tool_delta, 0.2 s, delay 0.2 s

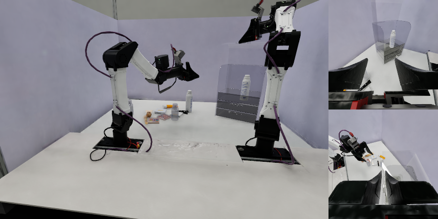R 403 -56 977, -78 17 59, 59 -7 80, 9. L 165 123 1012, 92 -16 36, 37 3 -93, 86. Camera 403, 0 32 95, 100 0 0

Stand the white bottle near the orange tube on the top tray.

R502497502502501500491 L480474448490489494501
